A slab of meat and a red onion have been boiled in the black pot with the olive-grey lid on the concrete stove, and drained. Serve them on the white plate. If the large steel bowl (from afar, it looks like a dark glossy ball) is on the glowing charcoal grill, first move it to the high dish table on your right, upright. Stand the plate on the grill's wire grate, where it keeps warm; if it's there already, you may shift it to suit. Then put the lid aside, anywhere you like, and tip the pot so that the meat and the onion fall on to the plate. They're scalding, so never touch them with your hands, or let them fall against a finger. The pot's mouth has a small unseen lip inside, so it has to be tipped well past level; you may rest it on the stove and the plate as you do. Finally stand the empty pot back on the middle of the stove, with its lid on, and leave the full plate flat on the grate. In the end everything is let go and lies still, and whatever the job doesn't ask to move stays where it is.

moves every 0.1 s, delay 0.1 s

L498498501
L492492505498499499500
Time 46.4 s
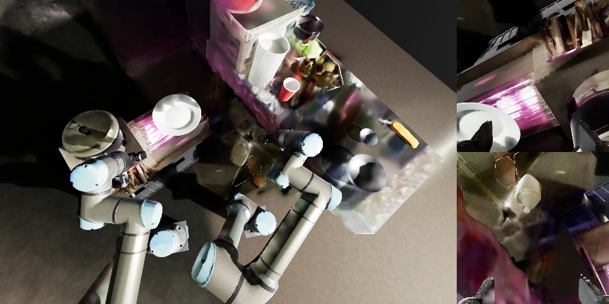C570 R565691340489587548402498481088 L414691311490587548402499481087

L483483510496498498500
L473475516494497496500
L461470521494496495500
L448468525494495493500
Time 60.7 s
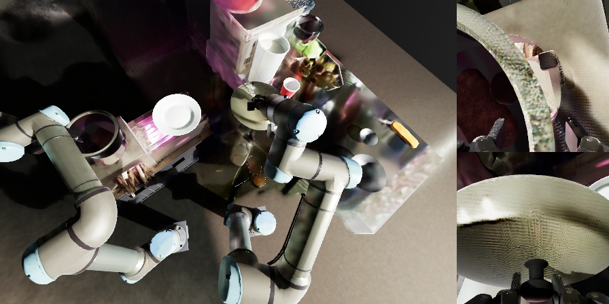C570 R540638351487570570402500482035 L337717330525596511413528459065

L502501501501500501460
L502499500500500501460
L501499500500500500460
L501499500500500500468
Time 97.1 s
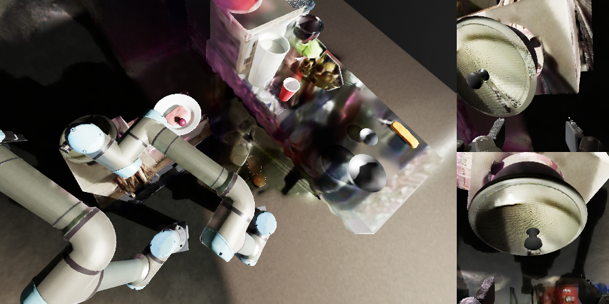C570 R373667323438571535450499413087 L324669312511588546414532460065

hold
hold
hold
hold
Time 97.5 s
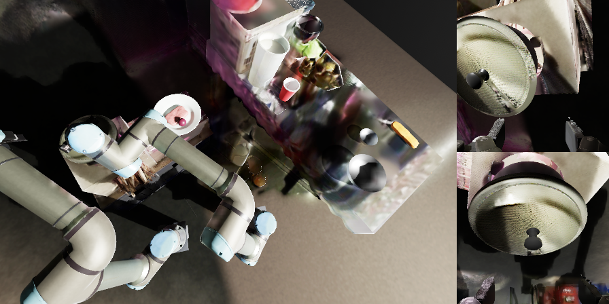C570 R373667323438571535450499413087 L324669312511588546414532460065

done
